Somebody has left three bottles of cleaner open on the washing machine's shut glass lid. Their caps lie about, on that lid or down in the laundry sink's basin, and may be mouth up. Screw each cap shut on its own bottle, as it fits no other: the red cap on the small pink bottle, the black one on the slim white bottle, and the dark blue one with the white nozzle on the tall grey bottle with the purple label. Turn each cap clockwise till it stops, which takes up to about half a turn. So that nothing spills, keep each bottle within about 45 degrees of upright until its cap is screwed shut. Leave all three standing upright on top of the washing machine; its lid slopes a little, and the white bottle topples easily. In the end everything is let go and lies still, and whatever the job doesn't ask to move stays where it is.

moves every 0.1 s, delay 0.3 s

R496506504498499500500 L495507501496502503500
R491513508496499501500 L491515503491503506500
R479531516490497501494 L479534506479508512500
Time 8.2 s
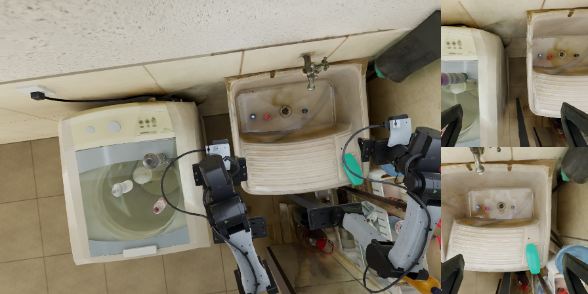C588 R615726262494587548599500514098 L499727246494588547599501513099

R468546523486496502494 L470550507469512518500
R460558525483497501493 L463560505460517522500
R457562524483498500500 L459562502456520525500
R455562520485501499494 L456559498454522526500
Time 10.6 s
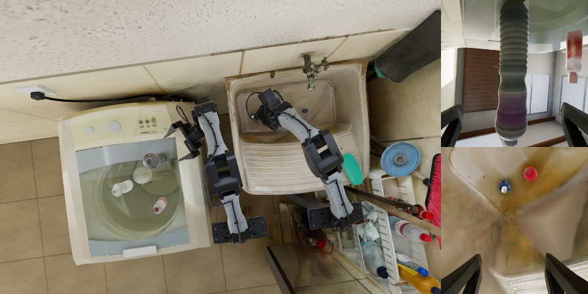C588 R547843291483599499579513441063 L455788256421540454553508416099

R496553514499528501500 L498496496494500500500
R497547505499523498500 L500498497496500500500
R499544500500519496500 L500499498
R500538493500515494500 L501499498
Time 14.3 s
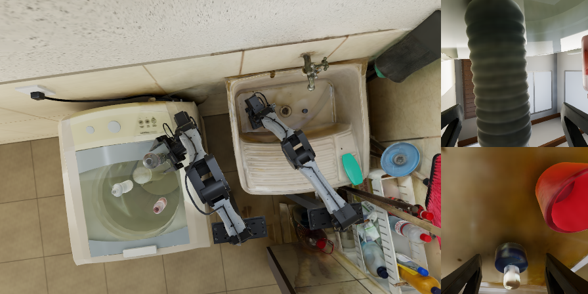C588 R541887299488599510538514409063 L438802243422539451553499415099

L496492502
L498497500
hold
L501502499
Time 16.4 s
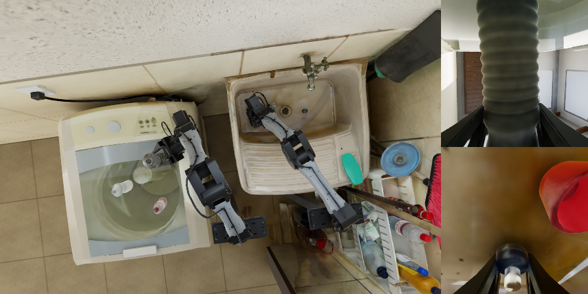C588 R541887299487599510538514409028 L437797245420537453552503415049

L500502501500500500460
R500494499 L500497501
R500488498 L500491500
R502469498500494499490 L506480500503499498490
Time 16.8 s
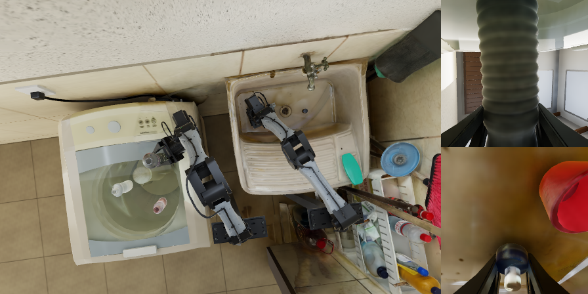C588 R541887299487599510538514409028 L437797245420537453552503415049

R503450500500488497490 L512468500505498497490
R502424511502477497490 L533467496511493492490
R498402527506467498490 L552467493518488488490
R500390531507459499490 L570470485522479487490
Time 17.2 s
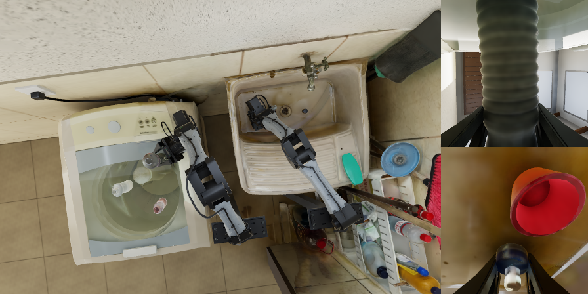C588 R545887292492600503541506409028 L437797244421539452553502415049

R507391526506454498490 L579476475522470487490
R516399514505451496490 L581482461518459488490
R521407503504449495490 L581486452513451489490
R521409496504447495490 L581486449509445492490
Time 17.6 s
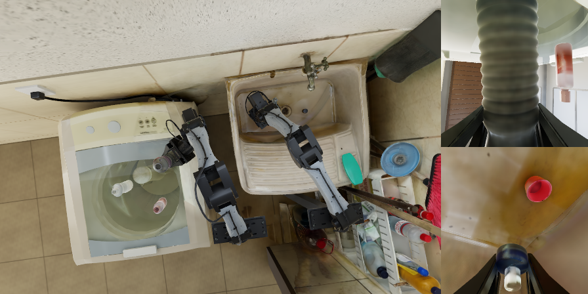C588 R545860298491600504569509428028 L455794243435557451565510425049

R519407496505445496490 L582484450505441495490
R516404497508443498490 L582482455501439498490
R515403496510441499490 L581480461498438499490
R513406492511440499490 L580480469496438500490
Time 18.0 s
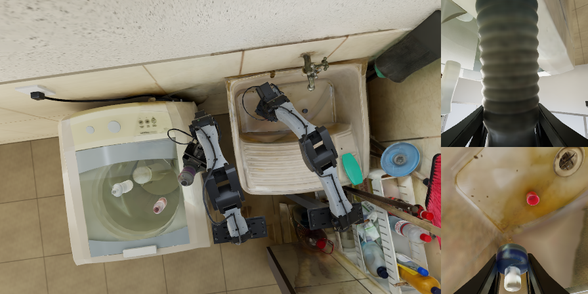C588 R551836297494600502594507468028 L477796234468570437593511465049

R510409490513439499490 L579479475494438500490
R506415486514439498490 L578477484493440500490
R504419483514439498490 L577476492492441499490
R500423479515439497490 L573476502493444497490
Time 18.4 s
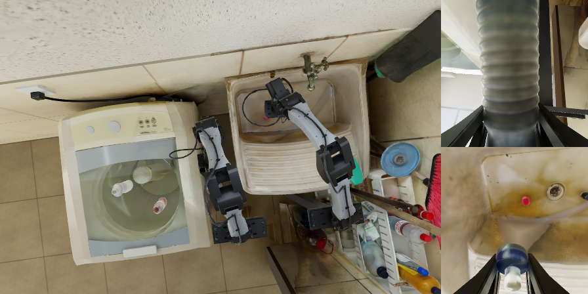C588 R555810295491599507597507522028 L497798228507573432597512523049

R498426476516440497490 L570478509495446496490
R494430471517440497490 L564478516498451494490
R490432468517439496490 L560477520499456492490
R488436464517439495490 L555474521501462489490
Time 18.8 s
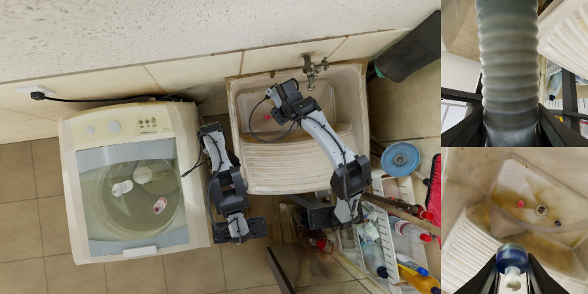C588 R557789290488598514570498571028 L516797229539571442573515567049

R487439460517440495490 L550473521501467488490
R489445454517440494490 L544472517502472487490
R490447451516441494490 L539472515502477487490
R491452448516443493490 L532474510501482487490
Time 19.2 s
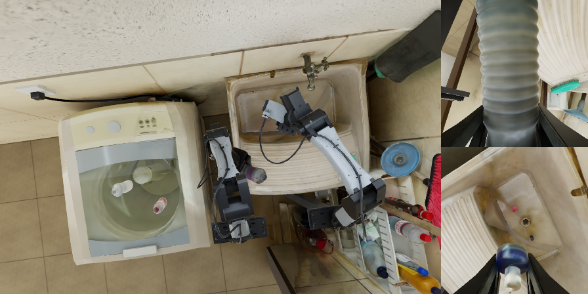C588 R554771281483596521521483596028 L529795235559571462545511589049

R492456447515444493490 L526475507501486488490
R496464447513448493490 L519478503500490490490
R499468449512451493490 L515480500500493492490
R503474453510457493490 L513480498500495492490
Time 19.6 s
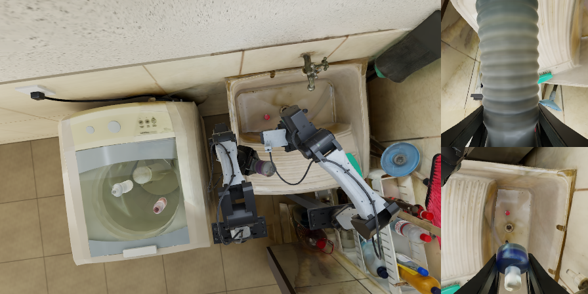C588 R551758266477595523466470589028 L536792240568569474530506595049

R504477455509460493490 L513481497500496492490
R506481460508466494490 L513480496500496492490
R507484464507470495490 L512481496500496493490
R508486468506474496490 L511482496500497493490
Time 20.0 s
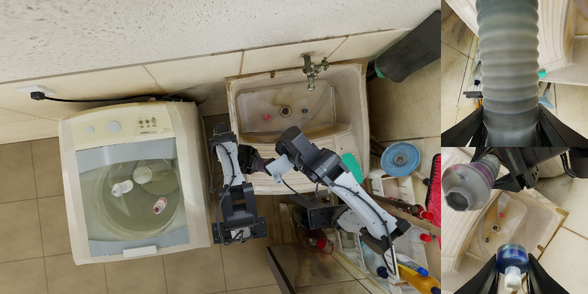C588 R550750253474594521429467562028 L537792241569568476528506596049

R508486471505476497490 L508487497499498494490
R507488477504481499490 L506493497498498496490
R506489482504485500490 L503497497498499498490
R505491487503490501490 L501499498
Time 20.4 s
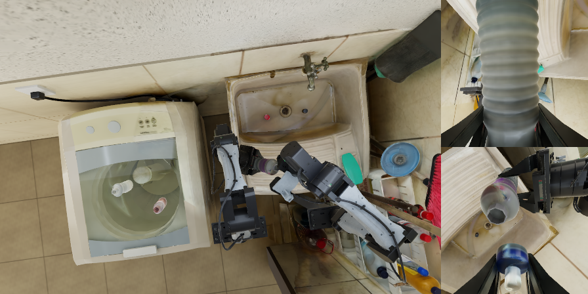C588 R551748244475595519413469539028 L539788241573566479525503597049

R503491490502493502490
R503492492501496502490
R503492492501497502490
R502492493501497502490
